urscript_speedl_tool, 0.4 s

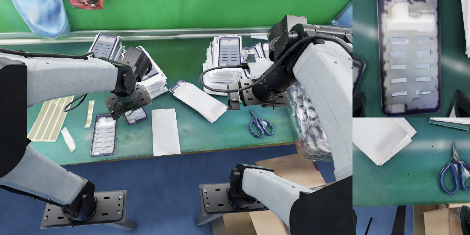R 214 398 317, -3 96 29, 99 0 12, 98. L -135 510 382, -10 93 36, 87 -9 48, 84. Camera 562, 3 83 56, 100 -4 0

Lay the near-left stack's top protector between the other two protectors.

speedl(in_tool([0.000, 0.000, 0.000, 0.00, 0.00, 0.00]), a=5) # right
rq_move(0) # right
speedl(in_tool([-0.001, 0.006, 0.002, 0.00, 0.00, 0.00]), a=5) # left
rq_move(38) # left
